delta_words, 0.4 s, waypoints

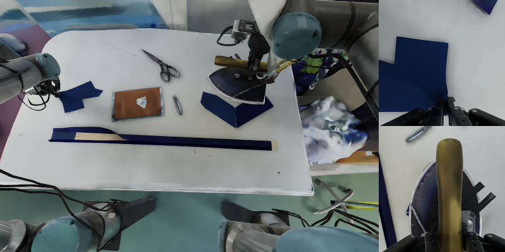R 197 517 381, 1 100 0, 23 0 97, 34. L -628 714 403, 0 100 -1, -89 0 -46, 9. Camera 746, -2 95 32, 100 2 0

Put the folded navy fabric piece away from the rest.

R right 0 close 34 L left 1 down 1 tipaway 0 close 9
